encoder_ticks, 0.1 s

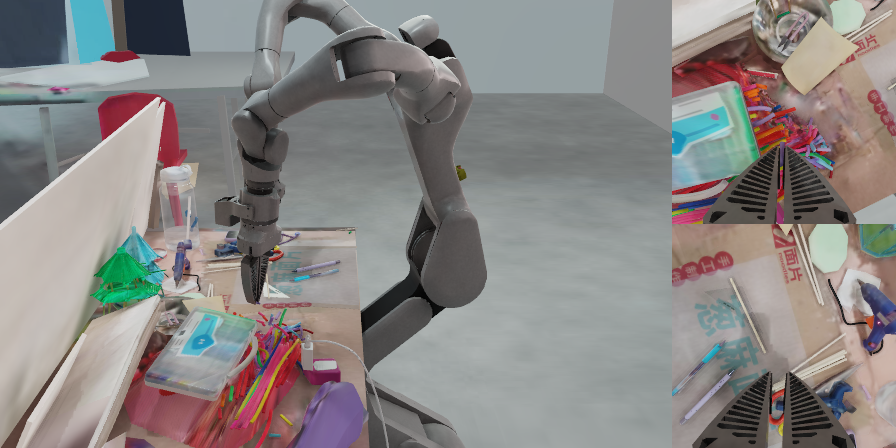R joints 64 -30 -151 -133 116 -43 -16, 207 -198 102, 9 -9 -99, 91 -40 12, 17. L joints -66 57 150 -125 -131 52 27, 240 231 134, 8 -5 -100, -56 -83 0, 5. Base. Camera 272 1745 845, -13 -93 -34, -99 13 0
2781,1706,325,535,3367,1559,1861,17,1300,2698,3754,626,563,2636,2359,5,0,0,2048

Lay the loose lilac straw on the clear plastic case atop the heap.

2789,1709,330,548,3285,1535,1925,19,1299,2762,3733,651,648,2708,2308,0,0,0,2048
